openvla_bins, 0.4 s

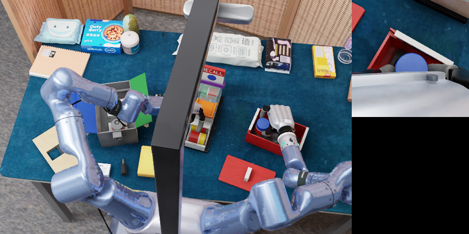R 315 28 1576, -51 28 82, -3 -95 31, 46, tips -23 73 136, -29 137 135, -29 83 76, -47 87 73, -63 88 64. L 51 53 1470, 26 93 25, 69 -36 63, 58, tips 33 71 137, 38 147 134, 36 85 76, 53 87 71, 71 91 66. Camera 1463, 0 -48 -87

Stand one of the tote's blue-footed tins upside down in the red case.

128 130 132 128 128 128 53 128 128 128 128 128 128 128 128 128 128 128 128 128 128 128 128 128 128 128 128 128 168 128 128 128 128 128 128 128 128 128 128 128 128 128 128 128
